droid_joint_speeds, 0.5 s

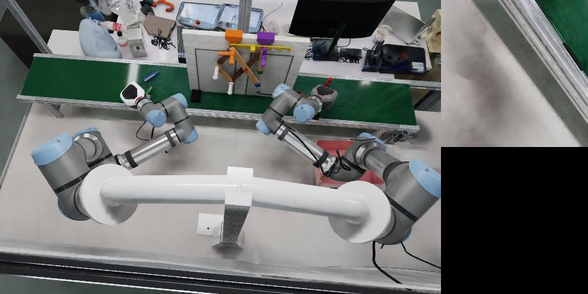R joints 49 -36 83 80 -62 -47, 679 -395 231, 27 27 -92, 71 -70 0, 50, tips -34 97 205, -32 162 205, -24 122 123, -46 121 109, -64 115 91. L joints -47 -130 -90 103 55 20, 673 479 223, 64 -33 -70, 46 89 0, 35, tips 40 105 197, 36 154 199, 26 121 119, 47 120 105, 66 113 87. Camera -203 24 1623, 40 3 -92, 8 -100 0

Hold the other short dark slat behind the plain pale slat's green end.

[-0.01, 0.00, -0.02, 0.02, 0.00, 0.01, 0.40, 0.000, 0.000, 0.000, 0.000, 0.000, 0.000, 0.000, 0.000, 0.000, 0.000, 0.000, 0.000, 0.000, 0.000, 0.000, 0.00, 0.00, 0.01, -0.01, 0.00, 0.00, 0.61, 0.000, 0.000, 0.000, 0.000, 0.000, 0.000, 0.000, 0.000, 0.000, 0.000, 0.000, 0.000, 0.000, 0.000, 0.000]
